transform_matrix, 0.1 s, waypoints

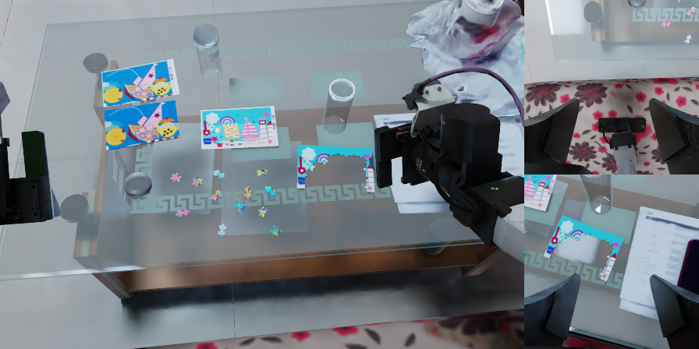R 408 -208 131, 81 20 -55, 24 -97 -1, 87. L 270 343 285, 48 -1 -88, 1 -100 2, 87. Camera 12 49 794, 49 -3 -87, -7 -100 -1
right matrix: 0.536 0.238 0.810 0.408 0.122 -0.971 0.205 -0.208 0.835 -0.010 -0.550 0.131; gripper: 0.087
left matrix: 0.879 0.006 0.477 0.270 0.013 -1.000 -0.012 0.343 0.477 0.017 -0.879 0.285; gripper: 0.087

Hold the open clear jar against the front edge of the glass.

right matrix: 0.369 0.248 0.896 0.460 0.093 -0.969 0.230 -0.177 0.925 -0.002 -0.380 0.116
